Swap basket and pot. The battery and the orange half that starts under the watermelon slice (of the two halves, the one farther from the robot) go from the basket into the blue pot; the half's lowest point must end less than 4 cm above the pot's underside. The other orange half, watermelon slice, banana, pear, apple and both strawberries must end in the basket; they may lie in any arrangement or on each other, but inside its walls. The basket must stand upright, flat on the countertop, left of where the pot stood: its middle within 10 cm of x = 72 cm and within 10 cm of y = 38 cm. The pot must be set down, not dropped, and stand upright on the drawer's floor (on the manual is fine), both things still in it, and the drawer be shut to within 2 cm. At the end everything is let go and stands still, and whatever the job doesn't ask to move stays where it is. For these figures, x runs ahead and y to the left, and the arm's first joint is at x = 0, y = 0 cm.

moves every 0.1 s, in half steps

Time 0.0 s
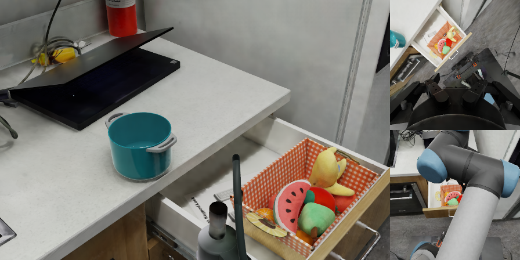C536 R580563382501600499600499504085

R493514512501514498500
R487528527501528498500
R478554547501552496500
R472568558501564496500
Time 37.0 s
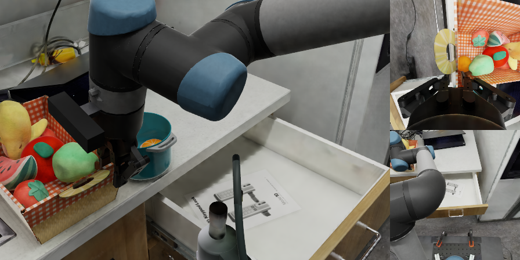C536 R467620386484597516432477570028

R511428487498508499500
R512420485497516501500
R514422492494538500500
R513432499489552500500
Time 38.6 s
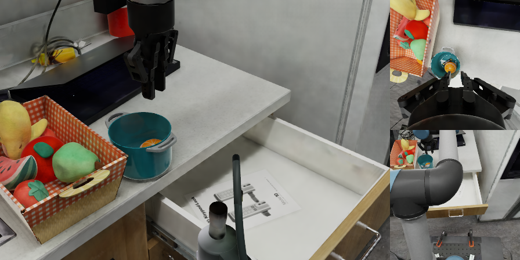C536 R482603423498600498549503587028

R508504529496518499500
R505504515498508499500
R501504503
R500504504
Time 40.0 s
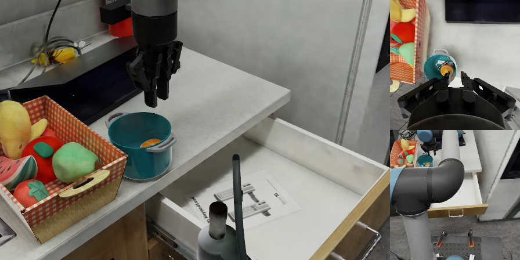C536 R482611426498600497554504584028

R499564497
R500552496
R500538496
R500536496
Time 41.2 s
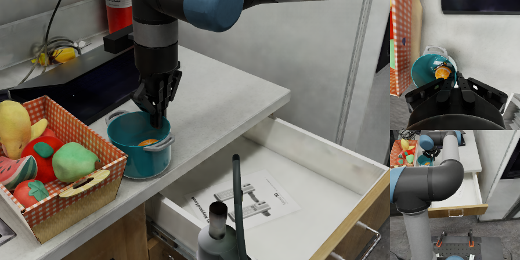C536 R482622426498600497554504584006

R498500499500500500494
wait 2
R503478497
R507456498
R534436496
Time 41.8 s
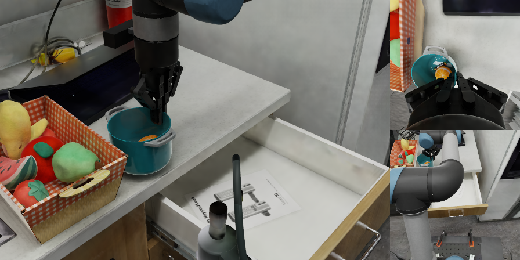C536 R483618425498600496554504584006

R560430495500502500494
R604450491500506500494
R629476487502508501494
R647496486502508501494
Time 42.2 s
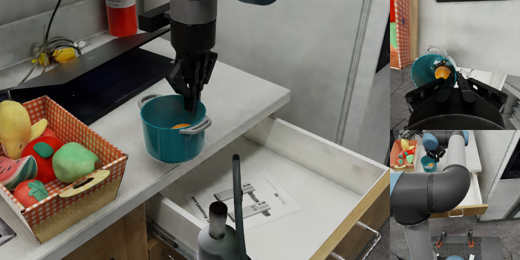C536 R502611422498600496556504582006

R649496486502506501494
R648500488500506500494
R649502486502508501494
R642522488502508501494
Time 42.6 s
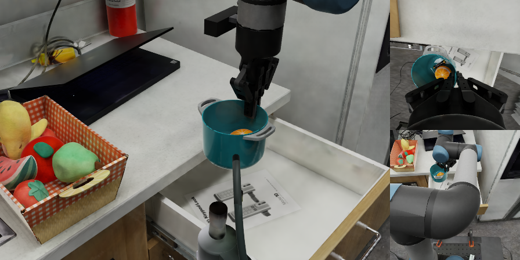C536 R528613419498600496560504580006

R635540488502510501494
R604572491500508500494
R578588493502508501494
R542606497502508501494
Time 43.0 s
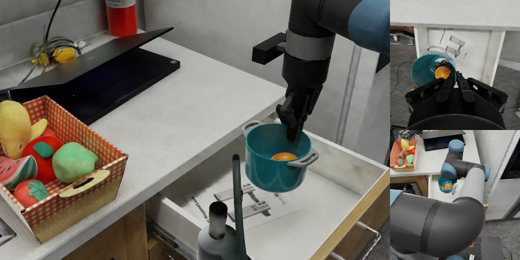C536 R546626417498600497564504577006

R526612499500508500494
R511614500500506500494
R506610500500506500494
R504588500
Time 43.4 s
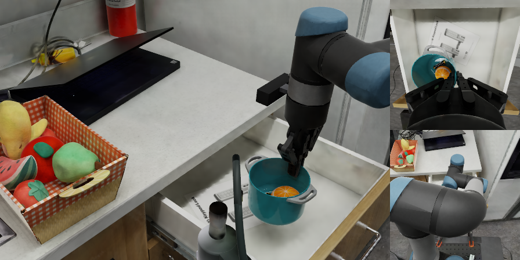C536 R548646417498600497567504575006

R504568500
R504534501
R504516501
hold
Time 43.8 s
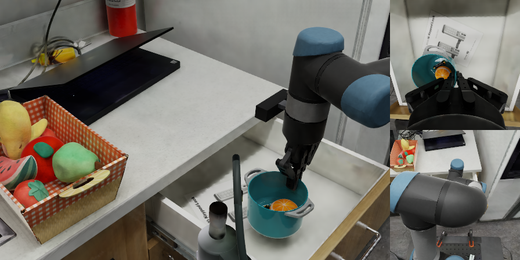C536 R548653417498600497567504574006

hold
hold
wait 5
R500516500
R500532500
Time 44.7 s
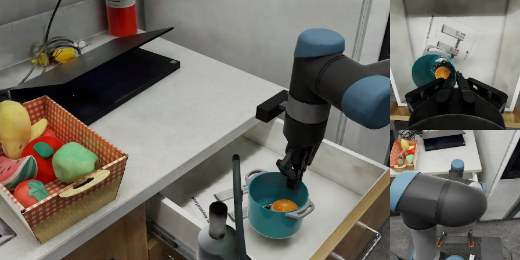C536 R549654417498600497567504574006

R500540500
R500534500
R500526500
R500522500
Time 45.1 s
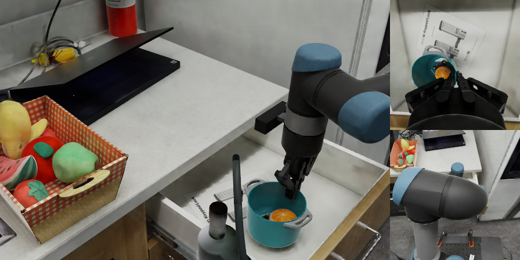C536 R549660417498600497567504574006

R500512500
R500506500
R501502498500502500520
R500502500500502500520
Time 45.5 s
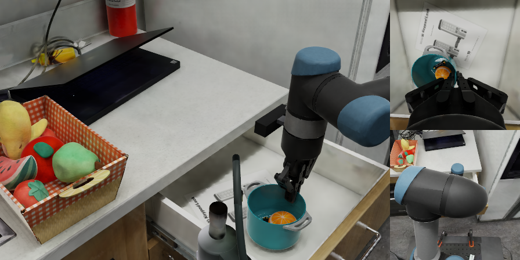C536 R549662417498600497568504574011

R500500500500500500520
R500500500500500500510
hold
hold
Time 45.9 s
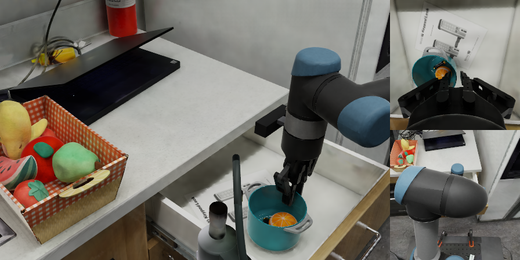C536 R549662417498600497568504573026

hold
hold
R500476500
R500452500
R503410497
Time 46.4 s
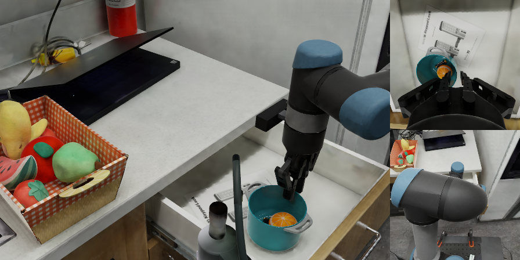C536 R549656416498600497568504573026

R507388494
R534390466
R559410441504500501500
R585448417
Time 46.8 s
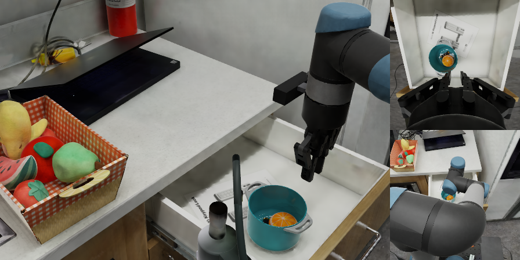C536 R554640411498600497568504573026

R592474411506500502500
R598496405
R597498404504500501500
R593516409504500501500
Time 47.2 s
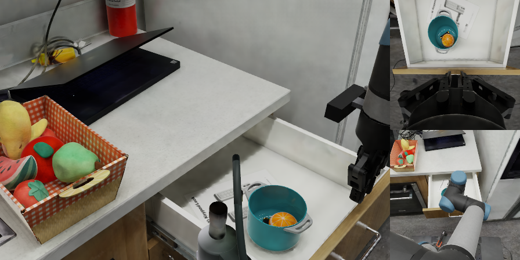C536 R574638392497600500568502573026

R587534413506500502500
R559568441
R534590466504500501500
R511610489
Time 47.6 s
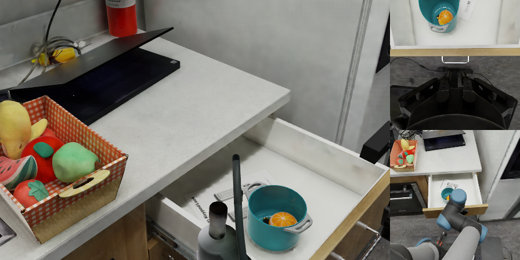C536 R584650382496600503568501573026

R505612493504500501500
R499592497
R499572497
R500536500
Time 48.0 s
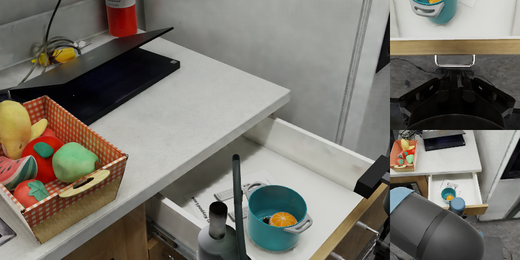C536 R584666381495600504568500573026

R501518498
hold
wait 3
R489500506
R481500516
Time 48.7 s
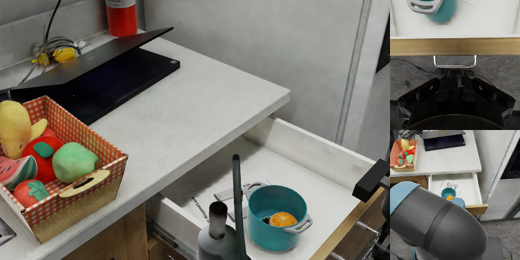C536 R583667382495600504568500573026

R472500522
R474500524502500501500
R465500530503500503500
R460500538504500506500
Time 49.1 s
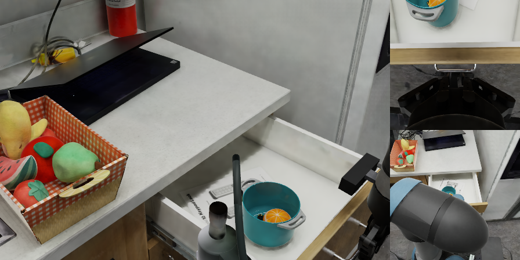C536 R578667387494600505568500573026

R444498551506500507500
R435498559508498507500
R422498571510498508500
R418500576509500510500
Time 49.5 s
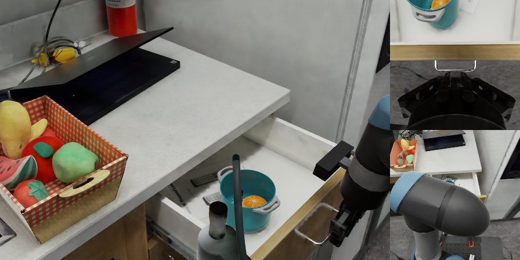C536 R567667397489599509568500574026

R414498579511500511500
R414498579510500512500
R414498579511498511500
R412498578509500510500
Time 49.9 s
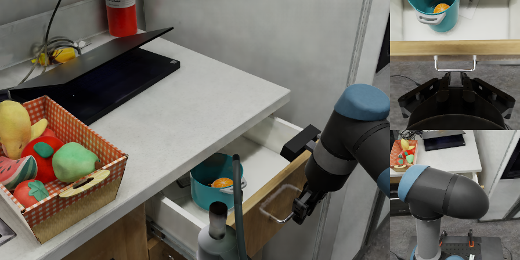C536 R553667410483598514568501574026

R415498577509500510500
R416498575509500510500
R425498568509500510500
R432498560510500508500
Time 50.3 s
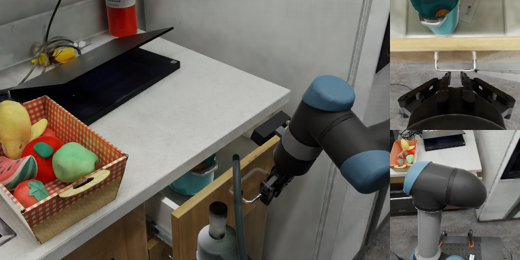C536 R538667424478595520568500573026

R446498546506500507500
R455498539505498504500
R463498529
R466500528
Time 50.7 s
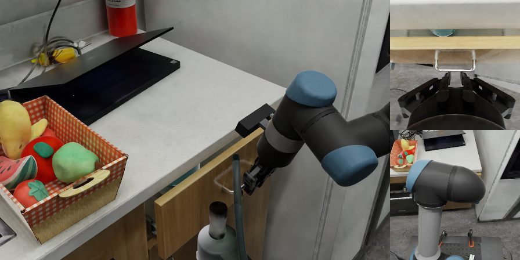C536 R530667431475594523568500574026

R468500526
R468500526
R469500525
R469500525
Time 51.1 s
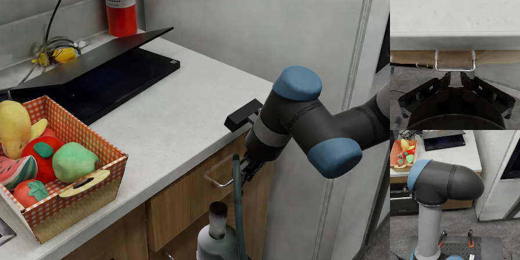C536 R525667436475594523568500574026

R479500516
R489500506
hold
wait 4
R514494486
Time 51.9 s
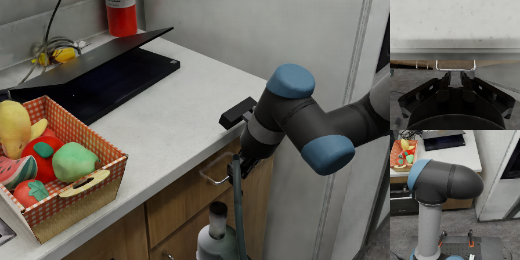C536 R523667437475594523567500574026

R530486471
R553458452499500502540
R564436445499502502540
R567416442502502501540
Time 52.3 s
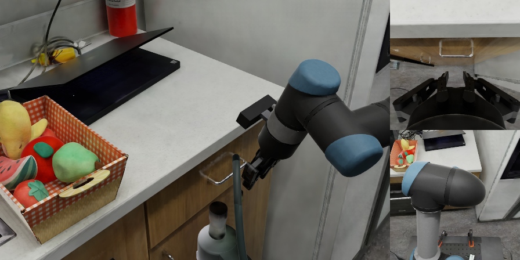C536 R532660428475594522568501574046

R564414445502500501540
R551428457502500501532
R540446468500500500519
R521472484500500500506
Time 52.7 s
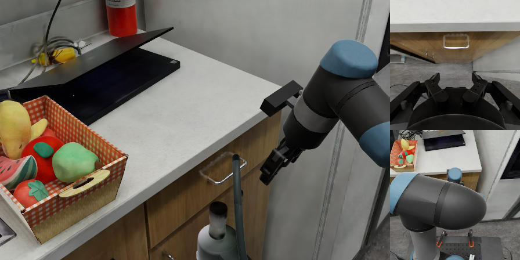C536 R541648421475594523567500574085

R513488494
R504498501
R504498501
hold
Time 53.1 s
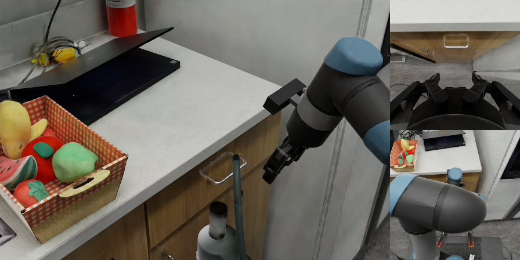C536 R541647420475594523567500574085

hold
hold
hold
hold
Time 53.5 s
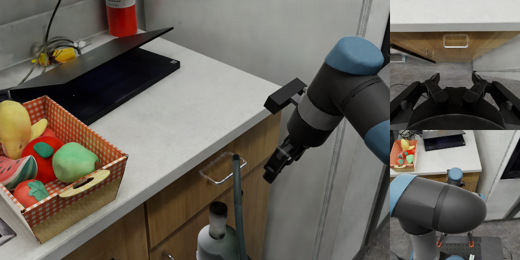C536 R541647420474594523567500574085

hold
hold
hold
hold
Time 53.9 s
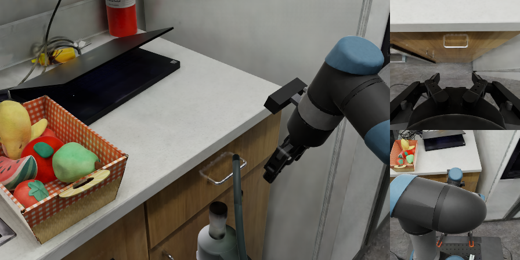C536 R542647420474594523567500574085

hold
hold
hold
hold
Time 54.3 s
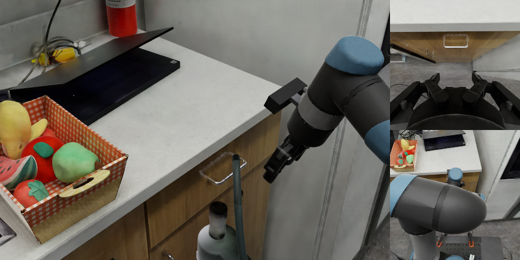C536 R542647420474594523567500574085

done
